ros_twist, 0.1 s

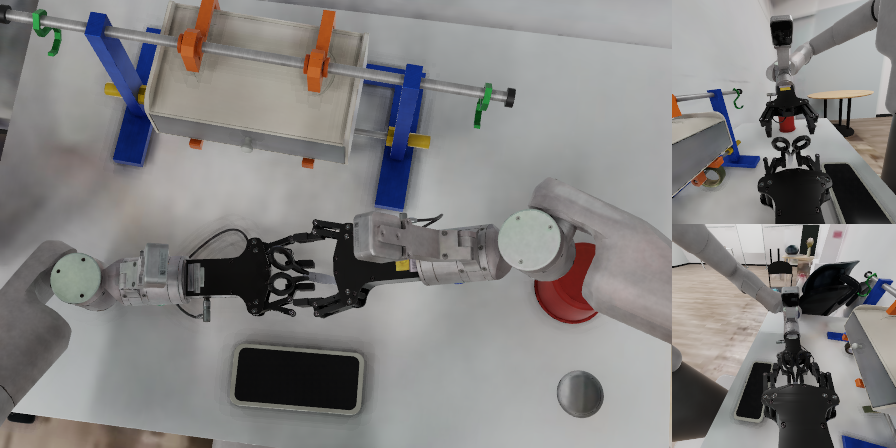R 320 69 164, -12 90 -43, 99 15 4, 65. L 322 78 111, 15 -99 7, -99 -15 -5, 19. Camera 129 14 1100, 25 3 -97, 13 -99 0

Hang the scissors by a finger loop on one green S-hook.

right_twist: {linear: {x: -0.014, y: -0.056, z: 0.008}, angular: {x: -0.10, y: 0.00, z: -0.09}}
right_gripper: {position: 0.024}
left_twist: {linear: {x: 0.094, y: 0.171, z: 0.013}, angular: {x: 0.41, y: 0.23, z: 0.79}}
left_gripper: {position: 0.000}
